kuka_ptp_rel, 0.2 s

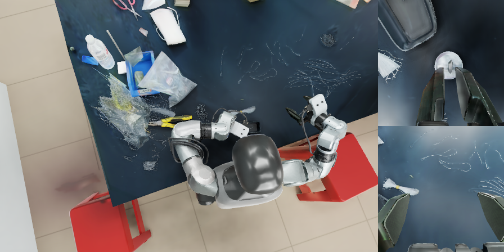R joints -10 -46 -47 -39 8 80 76, 243 -268 176, 72 35 -60, 41 -91 -4, 82. L joints -78 30 -79 -24 3 65 -70, 193 -8 32, -9 -14 -99, -84 54 0, 13. Camera 63 186 1041, 16 -3 -99, -12 -99 1

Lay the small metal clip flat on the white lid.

L: PTP_REL {A1 -1.53, A2 3.83, A3 2.30, A4 -1.48, A5 -1.20, A6 -1.37, A7 -2.42}
L: GRIP(54.3)
